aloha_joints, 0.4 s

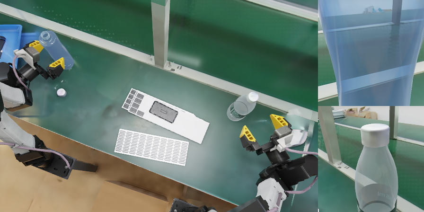R joints -37 92 38 31 -80 -21, 353 -362 186, 72 69 -6, 69 -73 -3, 93. L joints 39 110 27 78 59 4, 367 413 119, 93 -35 -5, -36 -93 0, 93. Camera 74 -122 1031, 25 9 -96, 35 -94 0
[0.672, 1.923, 0.465, 1.362, 1.038, 0.076, 0.99, -0.650, 1.608, 0.666, 0.549, -1.393, -0.364, 0.99]

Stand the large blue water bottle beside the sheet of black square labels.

[0.604, 1.985, 0.497, 1.400, 0.962, 0.044, 1.00, -0.650, 1.608, 0.666, 0.548, -1.393, -0.364, 1.00]
